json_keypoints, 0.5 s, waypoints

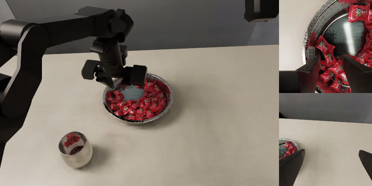R 351 -286 309, 78 0 -63, -1 -100 -1, 86. L 448 48 61, 21 -5 -98, -31 -95 -1, 34. Camera 0 16 464, 71 -6 -70, -11 -99 -3
{"right": {"points": [257.6, -285.7, 385.2, 351.1, -232.8, 309.9, 350.2, -338.8, 309.0]}, "left": {"points": [422.8, 54.1, 178.3, 439.4, 22.0, 60.8, 456.0, 73.5, 61.5]}}

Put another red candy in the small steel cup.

{"left": {"points": [435.7, 43.8, 166.6, 457.3, 10.4, 50.2, 470.6, 62.7, 50.2]}}
